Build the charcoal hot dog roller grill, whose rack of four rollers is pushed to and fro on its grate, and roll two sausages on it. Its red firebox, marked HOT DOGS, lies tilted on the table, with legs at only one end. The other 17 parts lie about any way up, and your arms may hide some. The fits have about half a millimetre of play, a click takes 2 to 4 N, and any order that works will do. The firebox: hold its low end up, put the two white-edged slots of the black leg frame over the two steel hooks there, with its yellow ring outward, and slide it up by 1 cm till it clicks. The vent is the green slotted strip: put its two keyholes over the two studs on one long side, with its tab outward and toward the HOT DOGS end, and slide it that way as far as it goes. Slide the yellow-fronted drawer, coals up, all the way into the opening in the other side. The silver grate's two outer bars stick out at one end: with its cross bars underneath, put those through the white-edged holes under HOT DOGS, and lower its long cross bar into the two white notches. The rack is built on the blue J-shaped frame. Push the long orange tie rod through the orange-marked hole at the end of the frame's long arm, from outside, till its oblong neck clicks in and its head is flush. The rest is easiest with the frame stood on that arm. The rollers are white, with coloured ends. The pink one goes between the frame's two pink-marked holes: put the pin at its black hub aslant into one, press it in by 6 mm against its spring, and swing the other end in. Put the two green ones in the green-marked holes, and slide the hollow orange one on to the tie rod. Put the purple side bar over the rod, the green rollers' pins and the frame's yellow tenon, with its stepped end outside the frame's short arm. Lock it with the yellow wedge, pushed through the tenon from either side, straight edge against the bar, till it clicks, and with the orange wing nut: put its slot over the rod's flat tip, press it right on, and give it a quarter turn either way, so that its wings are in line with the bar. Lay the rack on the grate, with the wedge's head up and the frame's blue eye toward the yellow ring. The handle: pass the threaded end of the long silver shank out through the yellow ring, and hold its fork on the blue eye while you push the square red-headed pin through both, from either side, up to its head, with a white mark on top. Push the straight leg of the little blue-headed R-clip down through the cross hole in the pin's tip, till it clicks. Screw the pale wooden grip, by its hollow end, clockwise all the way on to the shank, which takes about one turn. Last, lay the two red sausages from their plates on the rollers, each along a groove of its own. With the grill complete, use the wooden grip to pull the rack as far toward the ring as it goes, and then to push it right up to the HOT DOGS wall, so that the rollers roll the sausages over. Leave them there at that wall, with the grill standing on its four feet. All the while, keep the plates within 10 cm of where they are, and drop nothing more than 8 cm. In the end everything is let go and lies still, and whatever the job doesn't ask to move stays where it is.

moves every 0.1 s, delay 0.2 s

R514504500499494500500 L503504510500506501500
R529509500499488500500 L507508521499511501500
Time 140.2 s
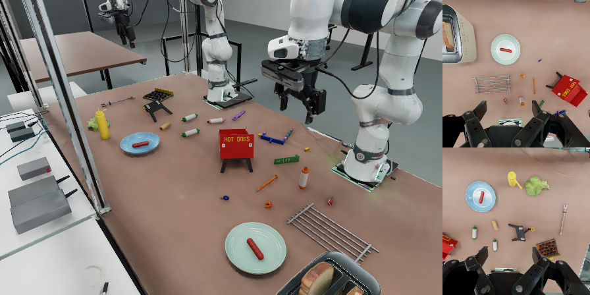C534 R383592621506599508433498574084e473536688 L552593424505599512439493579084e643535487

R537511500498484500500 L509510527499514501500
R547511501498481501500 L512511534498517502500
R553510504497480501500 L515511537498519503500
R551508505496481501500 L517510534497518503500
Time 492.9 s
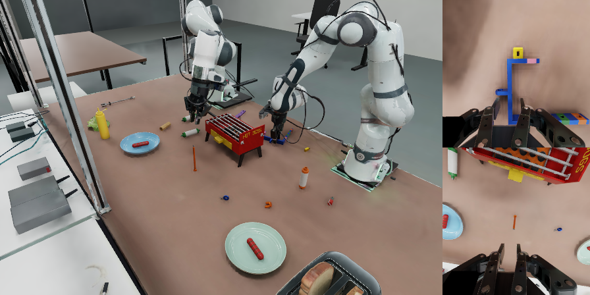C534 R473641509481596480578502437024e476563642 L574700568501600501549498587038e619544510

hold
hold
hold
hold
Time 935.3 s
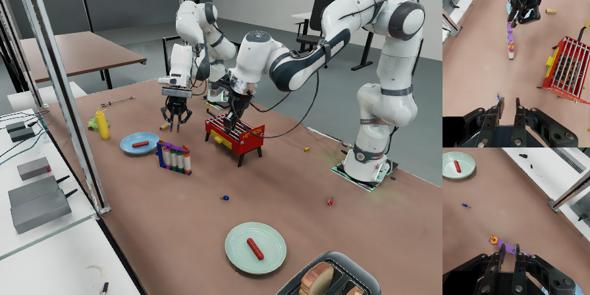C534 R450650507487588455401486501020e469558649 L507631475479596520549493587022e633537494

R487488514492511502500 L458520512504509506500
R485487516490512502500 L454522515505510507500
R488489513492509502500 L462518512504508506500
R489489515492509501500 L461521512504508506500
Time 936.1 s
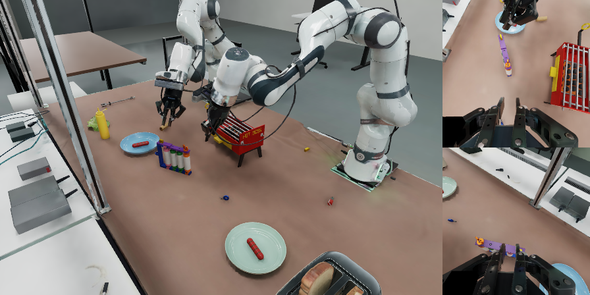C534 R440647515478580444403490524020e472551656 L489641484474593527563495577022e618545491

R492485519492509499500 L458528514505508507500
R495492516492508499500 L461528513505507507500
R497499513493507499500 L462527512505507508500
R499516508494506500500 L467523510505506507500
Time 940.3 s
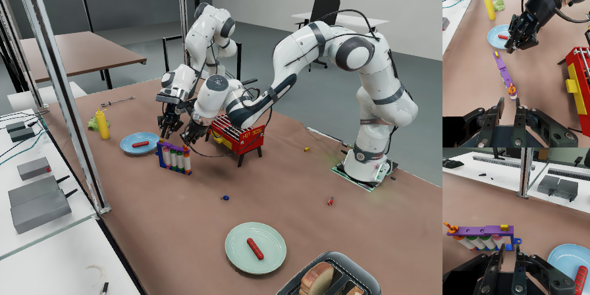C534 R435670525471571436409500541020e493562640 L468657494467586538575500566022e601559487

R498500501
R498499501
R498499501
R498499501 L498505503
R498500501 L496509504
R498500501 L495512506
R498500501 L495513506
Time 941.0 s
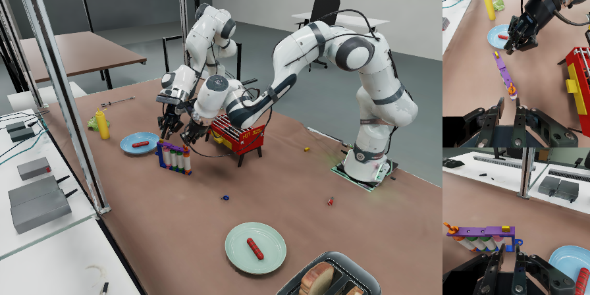C534 R435670525471571436409500541020e494563639 L468658495467586538575500566022e600559487

R498500501 L494512505
R498500501 L495510505
R498500501 L495506504
L496505504
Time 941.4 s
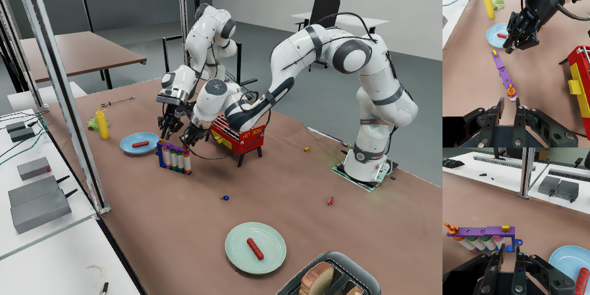C534 R435670525471571436409500541020e494563639 L467662496467586538575499566022e599561487

L496505504
L497504503
L497504503
L498502503
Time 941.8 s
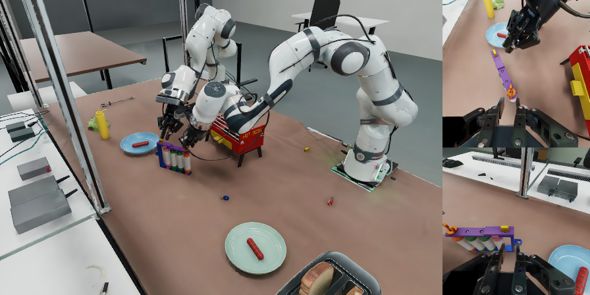C534 R435670525470571436409500542020e494563639 L467663497467586539575499566022e598562487

L498501502
L499500502
L499500502
L499501502
L499501502
L499501502
L499500502
L499501502
L498502502
L499502502
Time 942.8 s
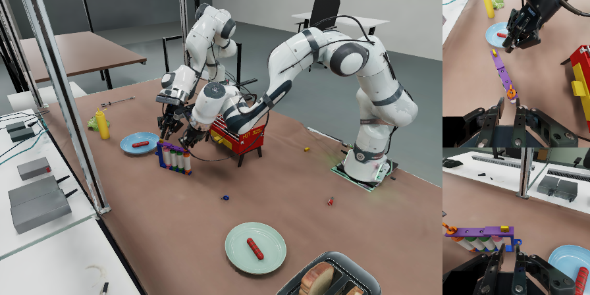C534 R435670525470571436409500542020e494563639 L466664497467586539575499566022e597563487

L499502501
hold
hold
hold
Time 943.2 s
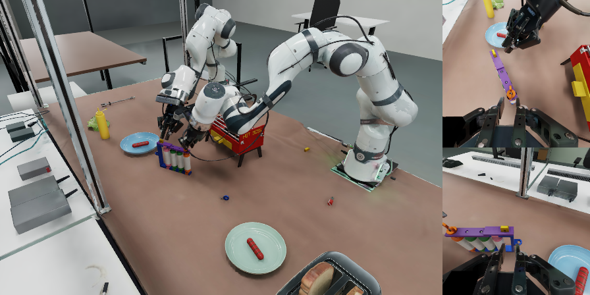C534 R434670525470571436409500542020e494563639 L466664498467586539575499566022e597563487

L499502501
L498503501
L499504500
L499503499
L500502498
L500501498
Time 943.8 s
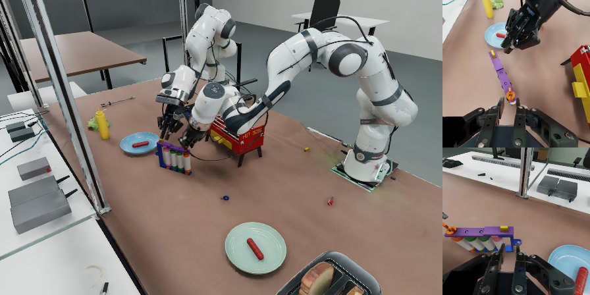C534 R434670525470571436409500542020e493563639 L466665498467586539575500566022e597563488

L500500498
L500500498
L501500498
L501500498
L501501498
L501501498
L501501498
L501501498
L501500498
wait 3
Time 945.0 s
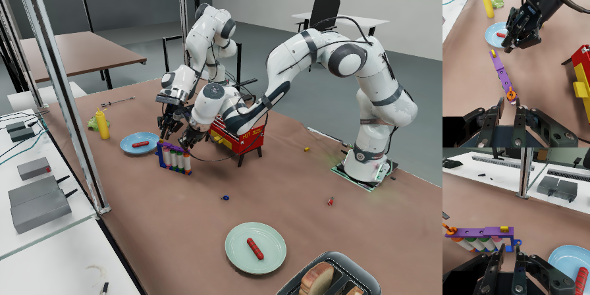C534 R434670525470571436409500542020e493563639 L465665498467586538575500566022e596564488

L500501500
L500503501
L500503501
L500503501
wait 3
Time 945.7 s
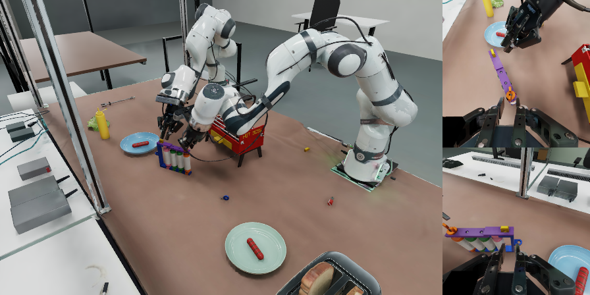C534 R434670525470571436409500542020e493563639 L465666498467586538575500566022e596564488

hold
L499501500
L498503501
L499503501
L499502500
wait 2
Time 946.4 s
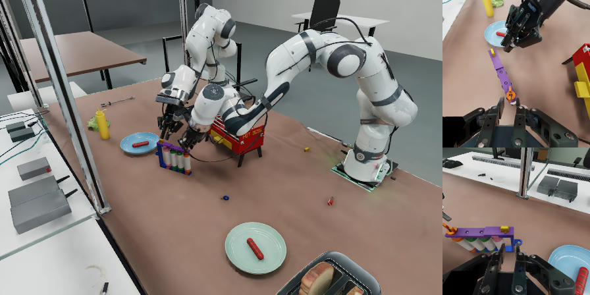C534 R434670525470571436409500542020e493563639 L465667498467586538575500566022e596564488

hold
L500501500
L499502501
hold
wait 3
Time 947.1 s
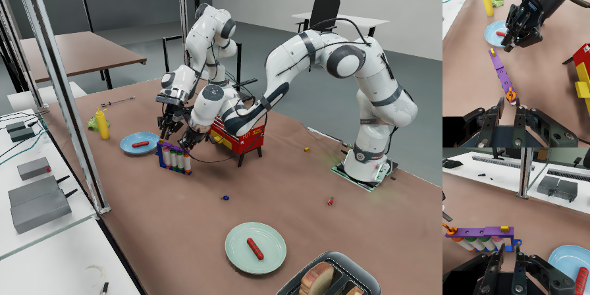C534 R434670525470571436409500542020e493563639 L465667498467586538575500566022e595565488

hold
L500500500500499499478
L501500500500499499478
L501500500500499499480
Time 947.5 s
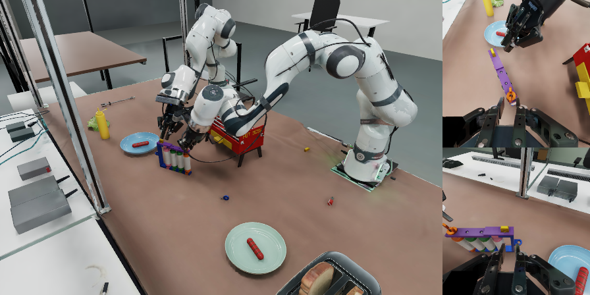C534 R434670525470571436409500542020e493563639 L465667499467586538575500566022e595565488

L501500500499500500495
hold
hold
hold
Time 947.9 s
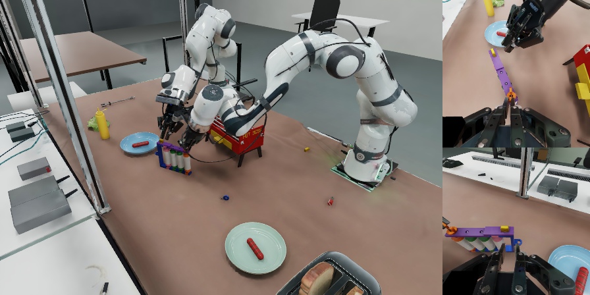C534 R435670525471571436409500542020e493563639 L464667499467586538575500567004e595565488

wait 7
L502500500
L502500500
L502500500
L502500500
L502500500
R499504496 L502500500
R497508493 L502500500
R496510490 L502500500
R494510488 L502500500
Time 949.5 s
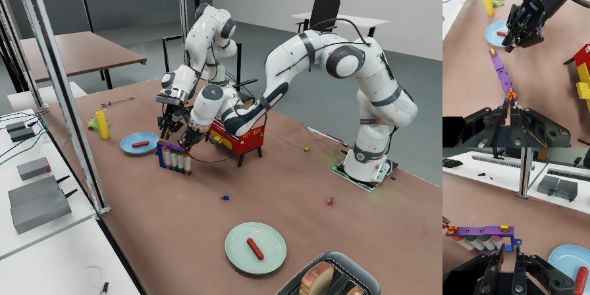C534 R435670525471571436409500542020e493563639 L464667499466586537575500566004e595565488

R493510485 L502500500
R493510484 L502500500
R493511484
R494512484
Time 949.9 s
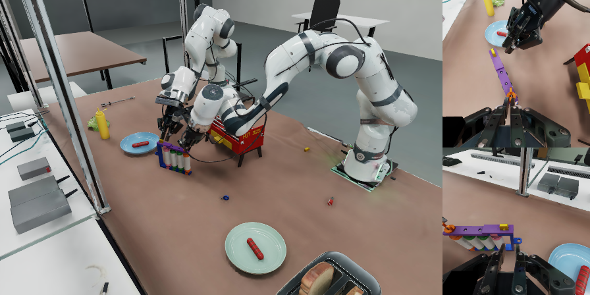C534 R434672525471572437409500542020e492563639 L464667499466586537575500567004e595565488

R494514483
R494513484
R494513484
R495511486
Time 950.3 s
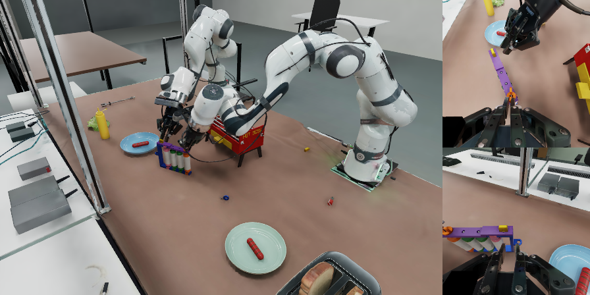C534 R434673524471572437409500542020e491564638 L465667499467587537575500567004e595565488

R495510487
R496510487
R496509488
R496509488
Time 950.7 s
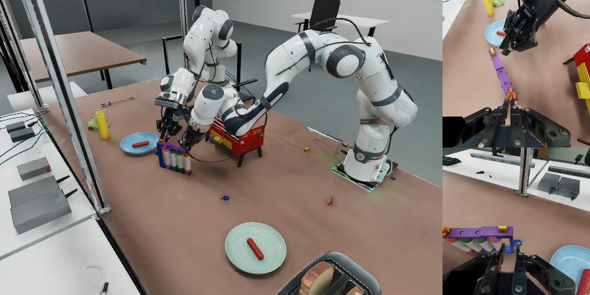C534 R433673523471572437409500542020e490565638 L465667499467587537575500567004e595565488

R496509488
R496510488
R496510488
R496509489
R497508491
R497507492
R498507492
